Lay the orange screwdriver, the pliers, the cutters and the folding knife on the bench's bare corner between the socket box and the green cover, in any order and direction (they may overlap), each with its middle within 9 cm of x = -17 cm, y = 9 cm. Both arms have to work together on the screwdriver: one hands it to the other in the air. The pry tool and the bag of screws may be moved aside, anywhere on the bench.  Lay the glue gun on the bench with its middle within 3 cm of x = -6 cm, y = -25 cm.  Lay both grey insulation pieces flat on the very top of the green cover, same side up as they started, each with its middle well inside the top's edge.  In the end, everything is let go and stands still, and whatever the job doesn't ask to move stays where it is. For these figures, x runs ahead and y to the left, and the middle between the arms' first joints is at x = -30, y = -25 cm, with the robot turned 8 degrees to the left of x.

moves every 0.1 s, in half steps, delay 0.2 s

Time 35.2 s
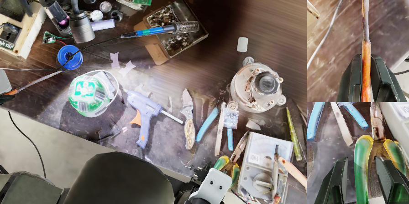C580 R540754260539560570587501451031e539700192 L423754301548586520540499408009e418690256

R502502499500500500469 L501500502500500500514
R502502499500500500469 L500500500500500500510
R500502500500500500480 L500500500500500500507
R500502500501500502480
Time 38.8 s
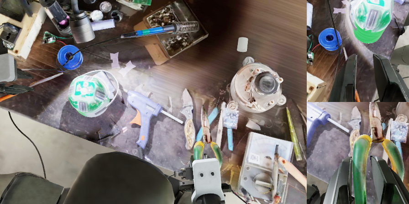C580 R527738265491564577599501511021e557689197 L443726302572569501507494400019e414676258

R484488510502484499490 L531494498500514500500
R482486510502482499490 L533494497502516499500
R482486509502482499490 L534494494501516502500
R486488507502484499490 L530496494501512502500e503488514
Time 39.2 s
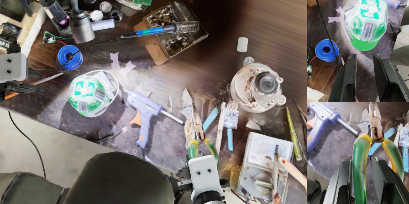C580 R524737267482564575597502523021e559688200 L450724301572569494497494400019e414675260

R486488507504484501490 L530496496501512502500
R486488509504484501490 L534494494502512499500
R486486509504482501490 L536494494502512499500
R487486511506484498490 L535494492500512500500
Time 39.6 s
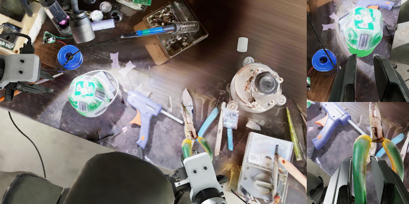C580 R521737267474564572595503532021e561688201 L454724300570570488490494401019e415674262

R488490508504484499490 L536494494503514501500
R491488510504488499490e510494518 L525498493501510502500
R491488512506488498490e510492518 L523498492501510502500
R490488508504488499490 L527496493503510501500
